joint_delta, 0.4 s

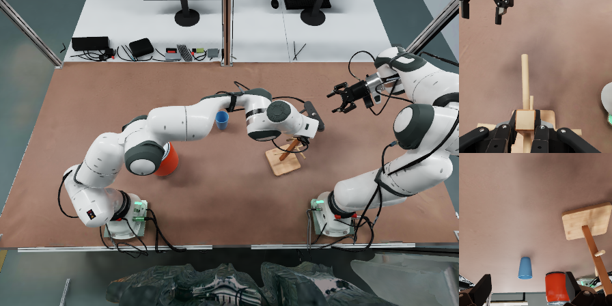R joints 3 4 -22 -127 44 101 46, 470 -509 257, -7 73 -68, -100 -9 1, 89. L joints -56 46 -30 -64 32 137 -18, 262 -324 328, 20 -53 -82, -94 -33 -1, 23. Camera -166 13 1167, 38 -1 -93, -1 -100 1

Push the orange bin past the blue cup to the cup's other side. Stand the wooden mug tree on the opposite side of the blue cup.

R500492500493504503502500 L512490497470499531497477
